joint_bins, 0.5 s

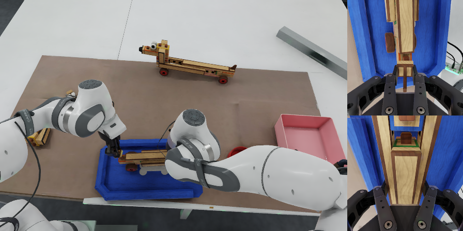R joints 17 1 32 -135 17 143 121, 328 23 70, -2 21 -98, -99 -11 0, 64. L joints -39 -20 13 -145 -7 114 66, 320 235 113, -27 -10 -96, -96 -4 27, 31. Camera 0 -1 975, 51 1 -86, 6 -100 2

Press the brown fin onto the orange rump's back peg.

128 128 128 128 128 128 128 72 128 128 128 128 128 128 128 0
